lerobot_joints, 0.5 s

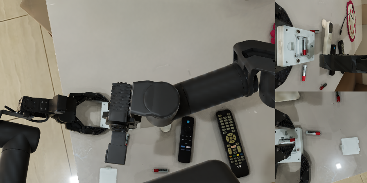R joints -67 -21 94 -115 25 26 87, 291 60 86, -3 1 -100, 35 94 0, 33. L joints -18 32 -32 -66 9 -23 -84, 334 97 14, -26 -87 -42, -96 28 0, 82. Camera 157 44 1074, 21 -5 -98, -23 -97 0
{"right_j1.pos": -67.1, "right_j2.pos": -21.3, "right_j3.pos": 93.7, "right_j4.pos": -114.6, "right_j5.pos": 25.3, "right_j6.pos": 25.6, "right_j7.pos": 87.0, "right_grip.pos": 31, "left_j1.pos": -18.4, "left_j2.pos": 31.7, "left_j3.pos": -31.7, "left_j4.pos": -66.1, "left_j5.pos": 8.7, "left_j6.pos": -22.8, "left_j7.pos": -83.6, "left_grip.pos": 75}

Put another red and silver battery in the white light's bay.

{"right_j1.pos": -61.8, "right_j2.pos": -21.2, "right_j3.pos": 99.6, "right_j4.pos": -116.9, "right_j5.pos": 27.7, "right_j6.pos": 34.2, "right_j7.pos": 81.5, "right_grip.pos": 31, "left_j1.pos": -18.4, "left_j2.pos": 31.7, "left_j3.pos": -31.7, "left_j4.pos": -66.1, "left_j5.pos": 8.7, "left_j6.pos": -22.8, "left_j7.pos": -83.6, "left_grip.pos": 38}
